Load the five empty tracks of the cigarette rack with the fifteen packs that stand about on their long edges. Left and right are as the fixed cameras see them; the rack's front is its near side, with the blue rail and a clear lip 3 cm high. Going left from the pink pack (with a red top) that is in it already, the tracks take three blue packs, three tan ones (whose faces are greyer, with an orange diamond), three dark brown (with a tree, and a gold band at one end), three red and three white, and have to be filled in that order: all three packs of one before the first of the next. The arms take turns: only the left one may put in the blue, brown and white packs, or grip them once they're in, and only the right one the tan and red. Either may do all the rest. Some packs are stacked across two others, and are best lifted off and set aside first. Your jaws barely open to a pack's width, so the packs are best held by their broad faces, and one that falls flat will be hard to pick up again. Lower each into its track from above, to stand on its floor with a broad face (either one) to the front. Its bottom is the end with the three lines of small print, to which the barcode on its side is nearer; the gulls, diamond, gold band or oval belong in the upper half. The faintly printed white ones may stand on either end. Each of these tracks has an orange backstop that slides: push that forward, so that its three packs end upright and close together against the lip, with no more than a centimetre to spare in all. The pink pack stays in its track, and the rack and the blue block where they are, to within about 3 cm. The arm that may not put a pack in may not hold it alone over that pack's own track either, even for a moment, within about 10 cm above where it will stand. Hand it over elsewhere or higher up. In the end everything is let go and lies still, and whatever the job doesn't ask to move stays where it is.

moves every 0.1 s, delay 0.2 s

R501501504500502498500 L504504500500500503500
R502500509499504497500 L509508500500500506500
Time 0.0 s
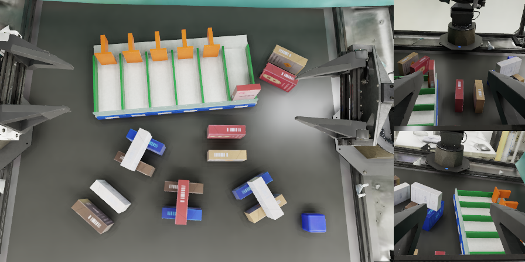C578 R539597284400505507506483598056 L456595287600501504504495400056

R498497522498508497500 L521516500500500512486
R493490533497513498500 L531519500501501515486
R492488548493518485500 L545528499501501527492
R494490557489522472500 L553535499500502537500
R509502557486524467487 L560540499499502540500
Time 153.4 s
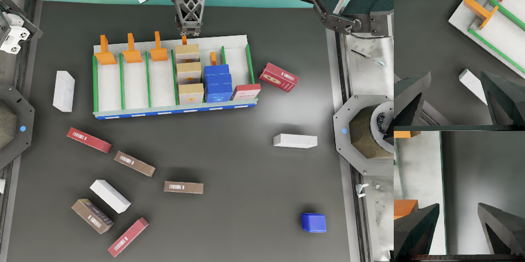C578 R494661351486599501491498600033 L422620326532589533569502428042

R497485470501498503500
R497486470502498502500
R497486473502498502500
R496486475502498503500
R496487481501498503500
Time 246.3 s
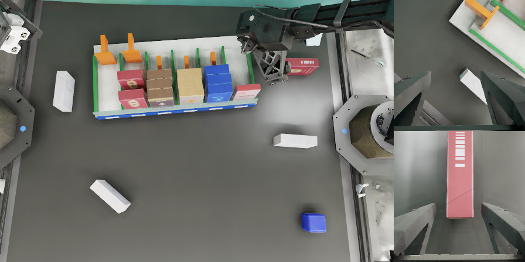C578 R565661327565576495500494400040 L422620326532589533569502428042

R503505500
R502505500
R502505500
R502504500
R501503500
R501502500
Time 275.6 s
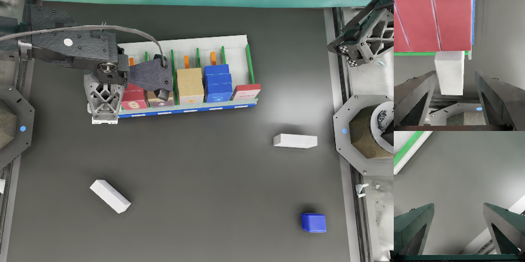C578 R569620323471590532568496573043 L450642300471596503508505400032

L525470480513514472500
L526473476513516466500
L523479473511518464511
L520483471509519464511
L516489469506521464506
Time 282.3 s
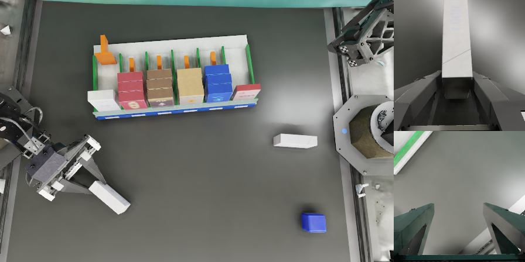C578 R569620323471590532568496573043 L451663250568549446438500421019

L516457518512493492490
L522451526515489492490
L524449531516486493490
L522450536519483499490
L520453538520481506490
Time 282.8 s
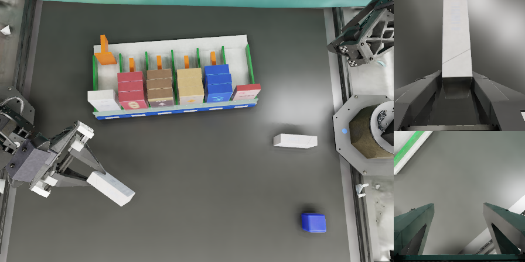C578 R569620323471590532568496573043 L455648255575550457444514419019

L516456540515480508490
L511459539507480509490
L505464541503478514490
L502467544504477520490
L496472544503477526490
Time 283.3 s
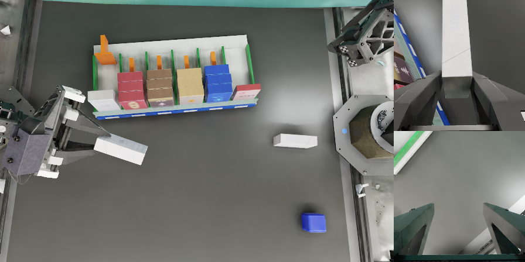C578 R569620323471590532568496573043 L462627275578563495467534412019

L492475545502477529490
L486482545498477533490
L481485545495477536490
L476492543491477537490
L473496540489478536490
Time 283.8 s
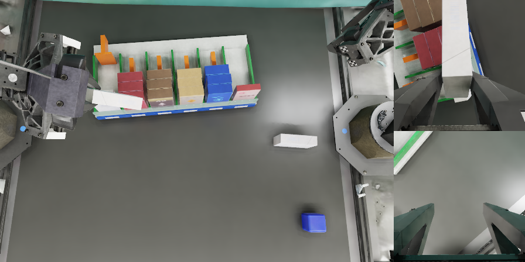C578 R569620323471590532568496573043 L456617294542589519485527405019

L473502534487481532490
L474506530486483529490
L480512521488487520490
L486518514491491514490
L494516506496496506490
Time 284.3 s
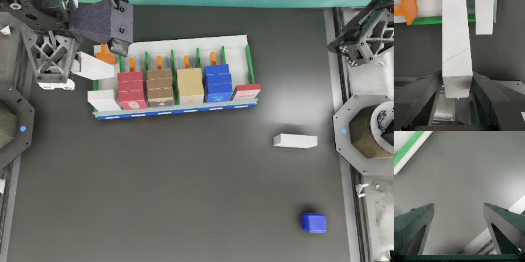C578 R569620323471590532568496573043 L443619310489599506505507400019

L498515502498498503490
L498509500
L498505500
L498501500
L498501500
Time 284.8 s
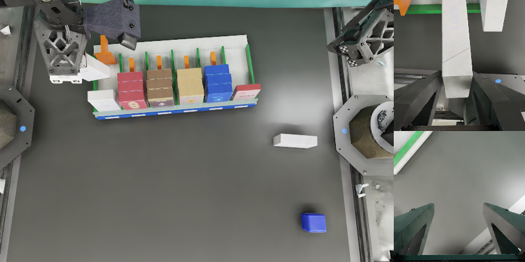C578 R569620323471590532568496573043 L441625312481598500510502401019

L498501501
L498501501
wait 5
L501511502498500499490
L501521504496500499490
L503527504497500499490
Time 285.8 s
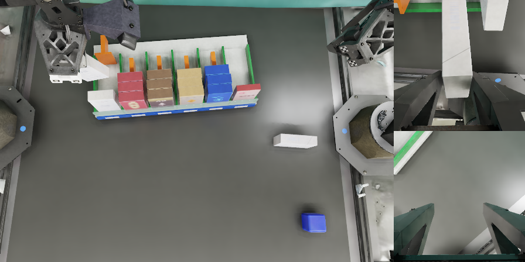C578 R569620323471590532568496573043 L441626312480598499510502401019

L505529503
L505525501
L503521500
L501517499
L500515499
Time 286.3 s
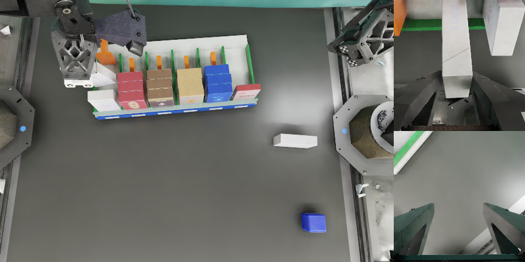C578 R569620323471590532568496573043 L442637313481598496511499401019

L498512499
L496511499
L495509499
L495509499
L497508500500501501490
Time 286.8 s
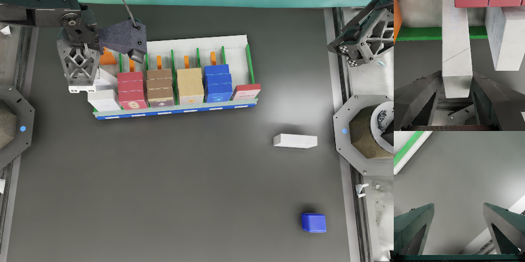C578 R569620323471590532568496573043 L441642313481598496511499401019

L498508500499501504490
L502506500499501511490
L506504501498501517490
L511503501498501520490
L514502501498500521490
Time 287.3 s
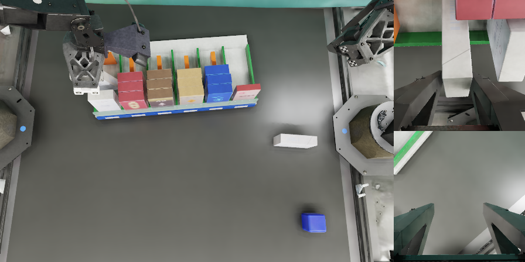C578 R569620323471590532568496573043 L442645313475597495511498401019

L510502500499501514490
L505501500500501507490
L502500500
hold
hold
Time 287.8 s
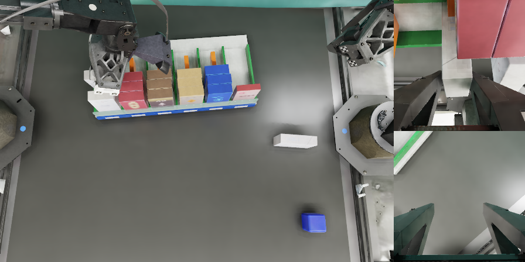C578 R569620323471590532568496573043 L445646313455589493511498401019

hold
L501500499500501500514
L501500499500501500514
L501499499500501500510
hold
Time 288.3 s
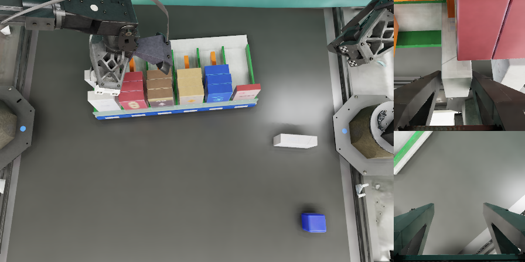C578 R569620323471590532568496573043 L445646313455589493511498401026

L501498500
L501498500
hold
L502493500
L503486500
L506476501501500498500
L508467501
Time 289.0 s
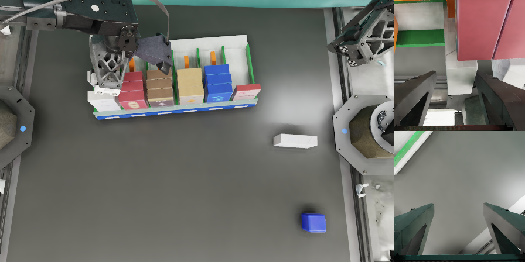C578 R569620323471590532568496573043 L445646313454588493511498401032

L522470497503503491500
L536476492504505484500
L556483484505508476500
L569487480505509470500
L577492476504508468511
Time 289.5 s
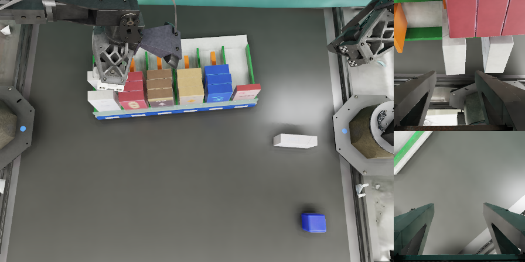C578 R569620323471590532568496573043 L454636312464593498507500400032

L580494476503507468511
L581499475502505470506
L581501475501504471500
L581503475499503471500
L581504475498503472500
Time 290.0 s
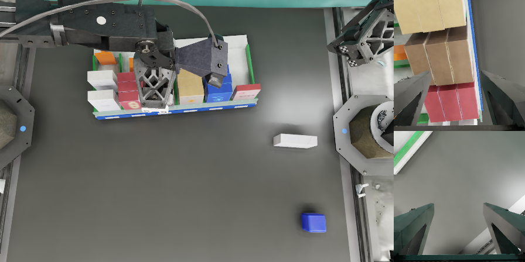C578 R569620323471590532568496573043 L487635302508600505496506400042

L581505475498502472500
L581505474497501472500
L580506474496501472500
L580507475496500472500
L574508478496499474500
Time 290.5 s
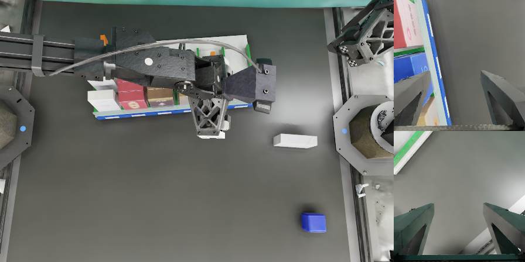C578 R569620323471590532568496573043 L521641292546589502494506400042

L569508478496500475500
L555508483496500480500
L544507487497499484500
L528505494498499489500
L518503498499500493500
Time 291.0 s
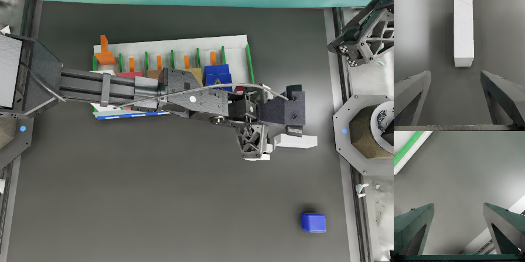C578 R569620323471590532568496573043 L550650283571570498496502400042

L510495500499500495500
L507490500500500496500
L506488501500499496500
L506487502500499496500
L505488501500500496500
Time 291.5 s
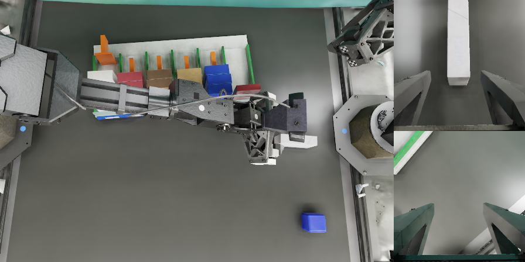C578 R569620323471590532568496573043 L554654281574567498496501400042

L505487501500500497500
L504489500
L502492500
L501494500
L501495501
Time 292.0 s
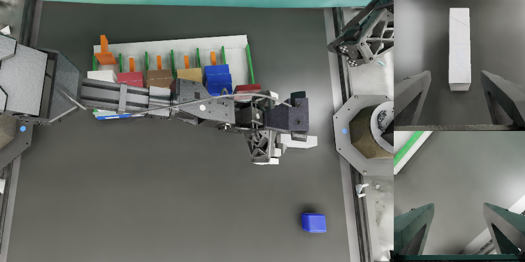C578 R569620323471590532568496573043 L555653281576565498496501400042

L501495500
L500496500
L500498501
L500498500
L500498500
L500497500
L500497500
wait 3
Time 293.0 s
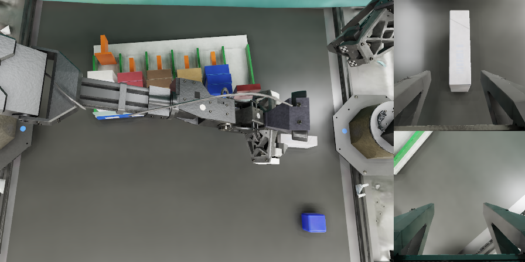C578 R569620323471590532568496573043 L556652281576565498496502400042

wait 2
L502504497
L505507495
L507518496
L508533496
L506538497
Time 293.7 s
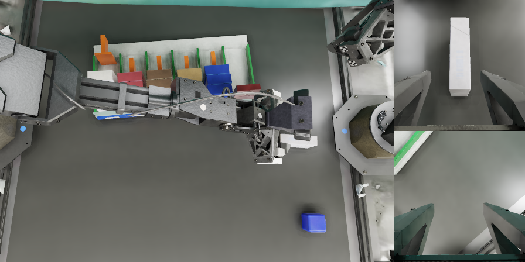C578 R569620323471590532568496573043 L557650281577563498496501400042

L504532499
L502523499
L500517499
L500514499
L499514499
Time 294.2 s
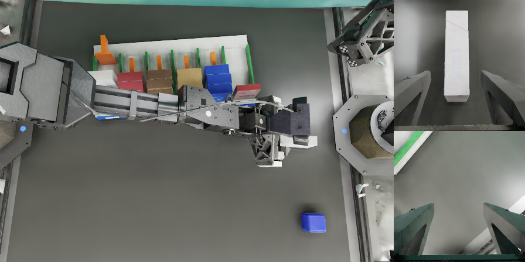C578 R569620323471590532568496573043 L559658280577563498496501400042

L499514499
L499515499
L499510499
L500505499
L500502499
hold
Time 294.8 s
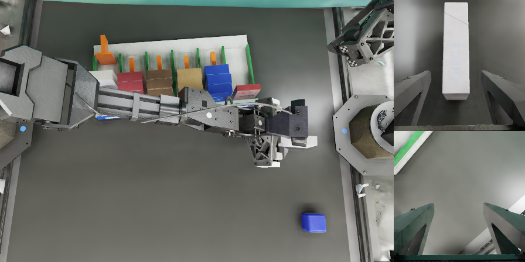C578 R569620323471590532568496573043 L559661280576564498496501400042

hold
hold
L500500500500500500467
L500500500500500500467
L500500500500500500480
L500500500500500500491
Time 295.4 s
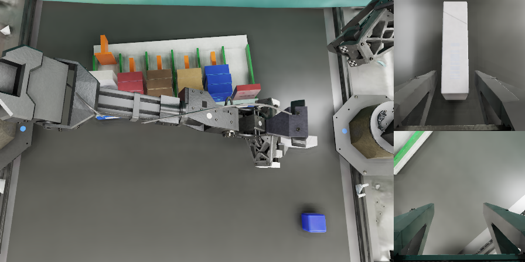C578 R569620323471590532568496573043 L559661280576565498496501400024

L500500500500500500491
L500500500500500500491
L500493500
L500485500
L499470500
L498455501
L486443506501500502490
L475440512502500505490
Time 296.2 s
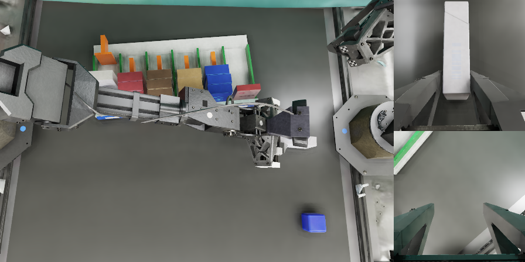C578 R569620323471590532568496573043 L558659280575566498496502400019

L455444521504500511490
L440450529505500516490
L431453536506499518490
L427457537506499518490
L424465536506499519490
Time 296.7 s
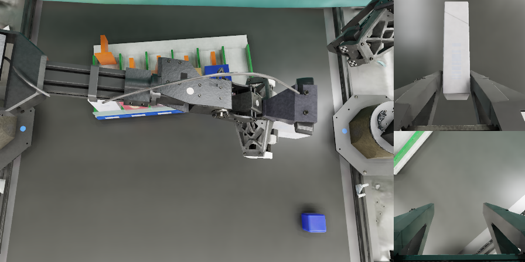C578 R569620323471590532568496573043 L543637285564577500493505400019

L422470535505498520490
L420475535504497521490
L420478535504497521490
L418482534503496522490
L417486534502495523490
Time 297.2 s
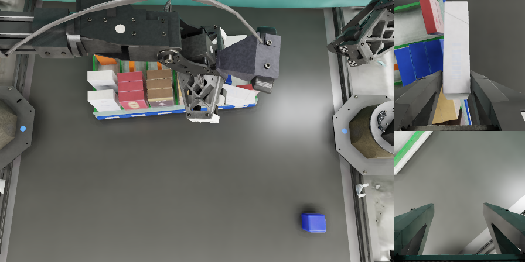C578 R569620323471590532568496573043 L511621298540592507492511401019

L416491533501494525490
L416495533500493527490
L415502532498491529490
L415506532496489530490
L422512529494488530490
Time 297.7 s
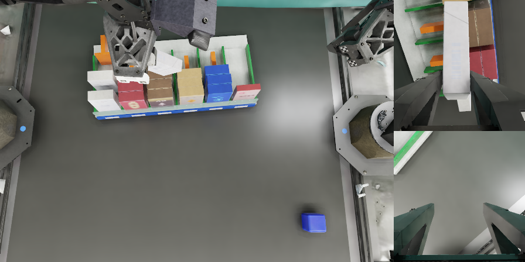C578 R569620323471590532568496573043 L479614311510599511495511401019

L429517525493488529490
L449523517494491522490
L465528510495493516490
L480527504496496510490
L489525502497498507490
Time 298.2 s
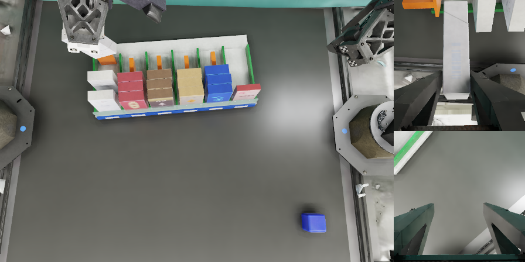C578 R569620323471590532568496573043 L448617322472596502507504400019

L493517501498499505490
L494512500498499504490
L494508500499499504490
L494508500499499504490
L494507500499499504490
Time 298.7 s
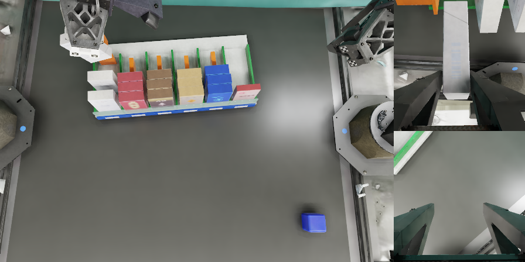C578 R569620323471590532568496573043 L445623323467594499509503400019

L494507500498499504490
L495506500499499503490
L497503500
L498502500
hold
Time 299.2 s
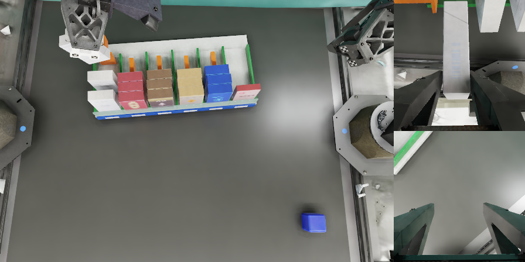C578 R569620323471590532568496573043 L444624323464593498510502400019

hold
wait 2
L500511501
L500522502499500501490
L503529503
L506529502
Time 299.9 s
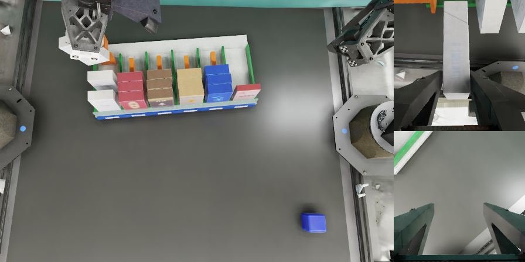C578 R569620323471590532568496573043 L443627323463593498510502401019

L505525503
L502521504
L500517504
L500515504
L498513502
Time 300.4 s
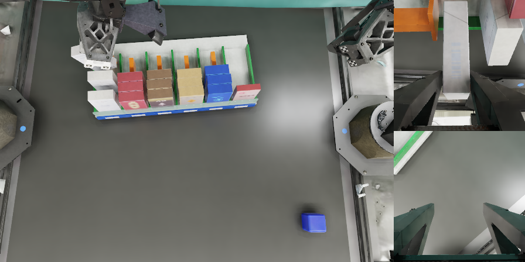C578 R569620323471590532568496573043 L444637324463593497510501401019

L496511501
L494510500
L494509500
L497508500500501501490
L498507500500501504490
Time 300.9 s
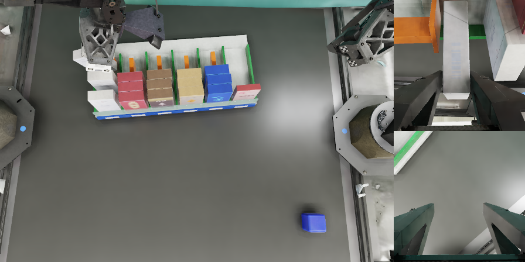C578 R569620323471590532568496573043 L443643325463593497510501401019

L502507501499500511490
L506507501498500517490
L510506501498500521490
L513505501498500522490
L509504501498501514490
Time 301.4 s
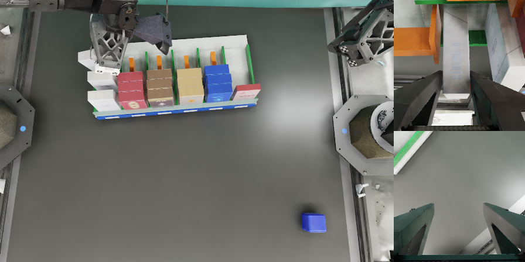C578 R569620323471590532568496573043 L445646325452588496510501401019

L505502500499501506490
L502500500
hold
L502500500
L502500500
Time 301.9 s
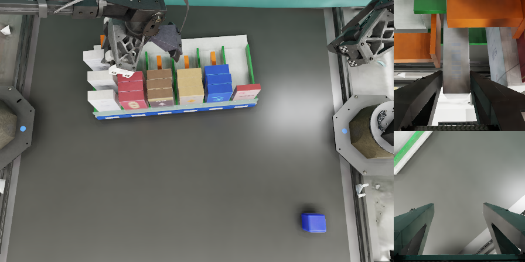C578 R569620323471590532568496573043 L447646326439579495510501400019

L502500500
hold
L502500500500500500514
L502500500500500500514
L502500500500500499510
L503498500
L502498500
L502498500
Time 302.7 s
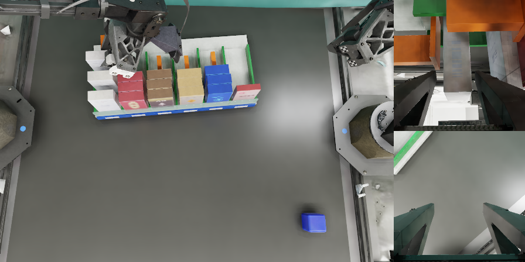C578 R569620323471590532568496573043 L447647325438578495510501400032

L502498500
L502492500
L503486500
L504476500
L506469501
L502473511497500496500
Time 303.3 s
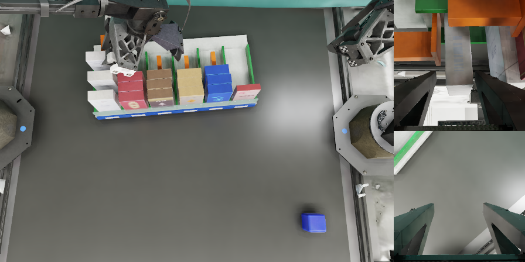C578 R569620323471590532568496573043 L448646326439579494510501401032

L498481521494500492500
L490496538491498486500
L485506551490496481500
L483520553492496480500
L482531548494497481500
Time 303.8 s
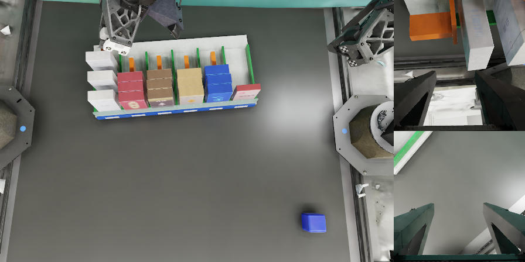C578 R569620323471590532568496573043 L448638334448584487510491401032

L488538530496499487500
L492540515497499493500
L496535503497500498500
L497527498
L497516498
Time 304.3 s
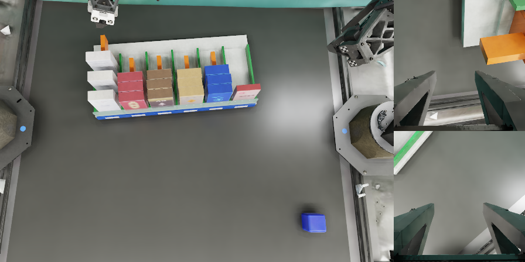C578 R569620323471590532568496573043 L443650351468593481511484402032

L496509498
L497506493
L497506488
L498505480
L499502475
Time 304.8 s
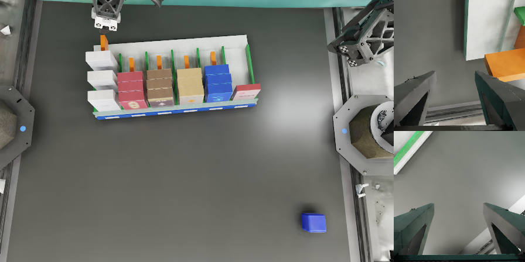C578 R569620323471590532568496573043 L443656350469593480511482402032

L502500471
L502500469
L502500468
L502500468
L501500472
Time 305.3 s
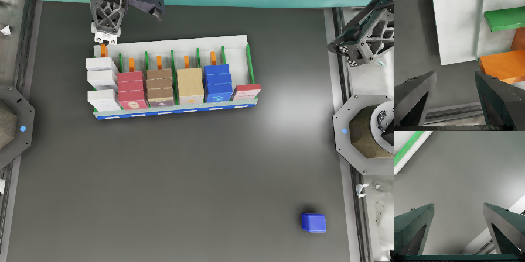C578 R569620323471590532568496573043 L443656341468593479511482402032

L501501474
L500501479
L500501483
L499501489
L498501492
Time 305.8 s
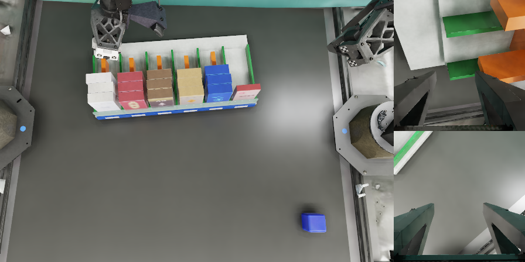C578 R569620323471590532568496573043 L444656333468593480511482402032

L498502493
L499501493
L498501493
L498502494
L499501496
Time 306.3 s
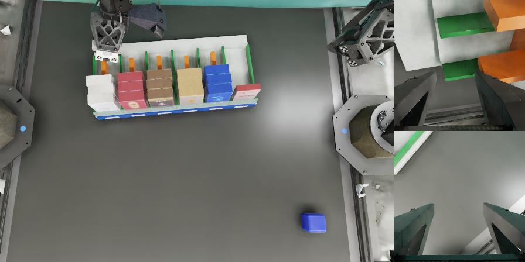C578 R569620323471590532568496573043 L445656331469593480511482402032

L499501497
L499501497
L500496499
L500491501
L498479504
L497469507
L490457500
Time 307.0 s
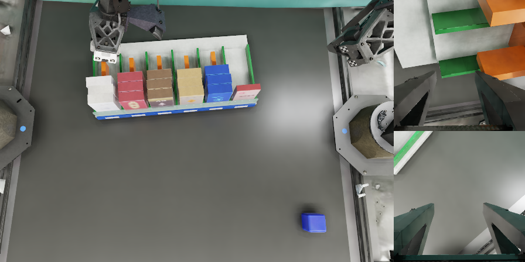C578 R569620323471590532568496573043 L444655330468592479511481402031

L483450494501500499500
L476450488501500499524
L472454482501500500524
L475463483501499500514
L479470485
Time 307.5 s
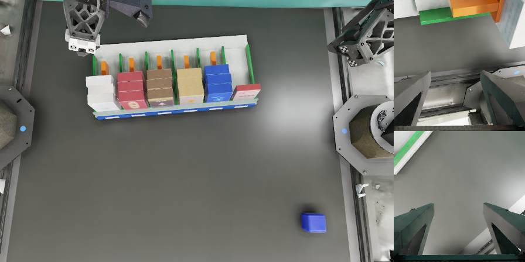C578 R569620323471590532568496573043 L437636326467592478510481402048

L485481492501499499500
L491487497
L495494500
L498498502
L499500504
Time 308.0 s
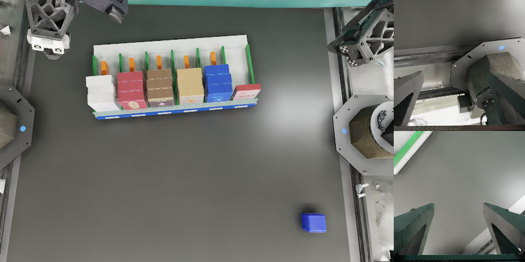C578 R569620323471590532568496573043 L430625320469593479510481402055

L500500504
L500500504
L500501504
L500501504
L500501504
L500500503
L501500502
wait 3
